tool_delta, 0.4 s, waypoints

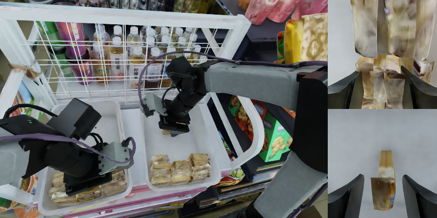R 103 514 309, -35 93 -8, -17 2 98, 52. L -120 510 129, 36 93 4, 25 -6 -97, 43. Camera 566, 12 80 59, 99 -15 0

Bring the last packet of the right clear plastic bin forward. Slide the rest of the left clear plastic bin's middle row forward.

R496502508499501501501 L497497506500500500488
